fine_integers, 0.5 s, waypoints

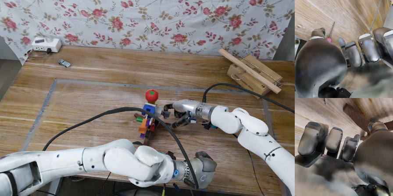R 536 -89 63, -20 68 -71, -96 -28 1, 30, tips 30 -138 245, 30 -178 245, 29 -143 144, 51 -138 138, 63 -148 117. L 326 -183 104, 63 -5 -77, -5 -100 3, 36, tips -45 147 230, -43 192 230, -14 157 133, 6 159 130, 23 168 117. Camera 36 -36 891, 60 4 -80, 6 -100 0
53589,-8856,6342,-20325,15292,8499,2997,3033,-13847,24531,3019,-17824,24459,2861,-14282,14444,5080,-13849,13773,6313,-14825,11702,32631,-18292,10440,29167,-542,10418,3588,-4519,14668,23031,-4318,19206,22972,-1406,15718,13294,567,15941,12987,2346,16841,11707

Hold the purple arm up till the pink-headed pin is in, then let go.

53625,-8832,6424,-20289,15291,8484,3225,3062,-13929,24497,3029,-17781,24444,2861,-14282,14443,5080,-13850,13772,6313,-14826,11701,28739,-22247,3756,29437,-635,10549,3887,-4517,14672,23030,-4298,19152,22960,-1411,15727,13283,572,15933,12997,2345,16842,11706
